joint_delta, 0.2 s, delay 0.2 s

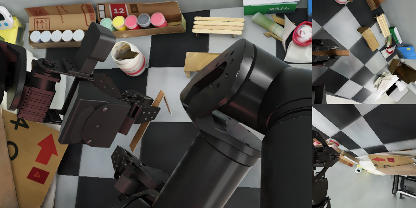R joints -62 -3 135 -122 -38 87 -66, 253 78 136, 68 63 -38, 8 45 89, 0. L joints -42 44 -67 -111 86 59 11, 336 17 150, 5 -58 -81, -76 -55 34, 16. Camera 131 -213 852, 28 28 -92, -1 -96 -29

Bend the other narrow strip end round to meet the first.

R513520537586514461525500 L500500500500500500500484
